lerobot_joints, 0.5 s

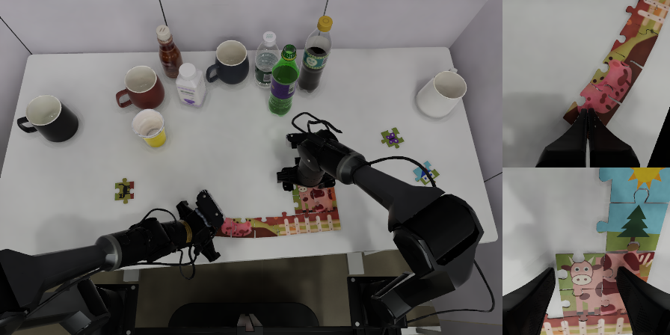R joints 31 101 -59 -5 54 31, 264 -154 15, 0 -4 -100, 5 -100 4, 67. L joints -55 82 -27 2 8 -1, 164 63 14, 27 -45 -85, -84 -54 2, 0. Camera -3 -2 848, 35 -3 -94, -2 -100 2
{"right_j1.pos": 30.6, "right_j2.pos": 101.4, "right_j3.pos": -59.2, "right_j4.pos": -4.5, "right_j5.pos": 54.2, "right_j6.pos": 30.8, "right_grip.pos": 67, "left_j1.pos": -54.7, "left_j2.pos": 81.5, "left_j3.pos": -26.8, "left_j4.pos": 2.2, "left_j5.pos": 7.7, "left_j6.pos": -1.0, "left_grip.pos": 0}

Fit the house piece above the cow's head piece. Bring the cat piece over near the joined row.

{"right_j1.pos": 19.5, "right_j2.pos": 94.2, "right_j3.pos": -56.9, "right_j4.pos": -4.1, "right_j5.pos": 57.8, "right_j6.pos": 13.1, "right_grip.pos": 66, "left_j1.pos": -53.7, "left_j2.pos": 77.2, "left_j3.pos": -31.1, "left_j4.pos": 2.0, "left_j5.pos": 20.4, "left_j6.pos": -2.4, "left_grip.pos": 15}
